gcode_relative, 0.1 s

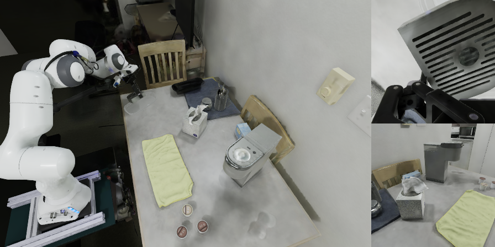R 428 549 99, 30 -31 -90, 2 95 -32, 88. Camera 361 -472 954, 23 61 -76, 93 -36 0

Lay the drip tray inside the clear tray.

G91 G1 X0.9 Y-0.4 Z-8.6 A0.0 B0.0 C0.0 S49.1
